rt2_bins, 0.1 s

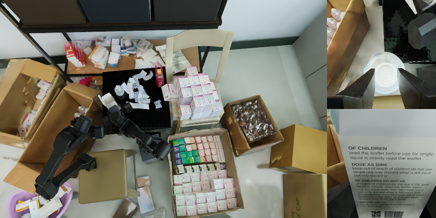R 280 -31 496, 85 29 -44, 32 -95 1, 58. L 144 97 617, 40 -7 -91, -20 -98 -1, 19. Camera -170 -222 1656, 30 -8 -95, -27 -96 0

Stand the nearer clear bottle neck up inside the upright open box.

0 130 129 125 129 125 128 94 128 128 128 128 128 128 218
